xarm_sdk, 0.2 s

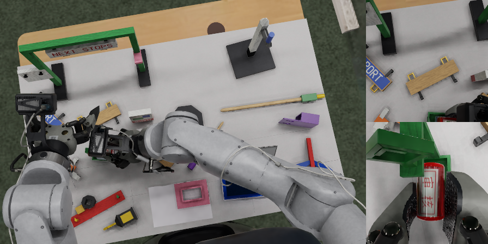R 376 194 58, 8 76 -64, 96 -23 -16, 20. L 453 233 259, 80 -14 -58, -15 -99 3, 121. Camera 225 27 1186, 17 -3 -99, -17 -98 0
right.set_servo_cartesian([375.7, 193.5, 58.4, -165.8, -48.4, 65.7])
right.set_gripper_position(143)
left.set_servo_cartesian([452.6, 233.3, 258.8, 176.8, -54.6, -6.1])
left.set_gripper_position(850)

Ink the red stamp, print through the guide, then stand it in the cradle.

right.set_servo_cartesian([379.6, 203.1, 63.4, -165.8, -48.9, 65.7])
right.set_gripper_position(0)
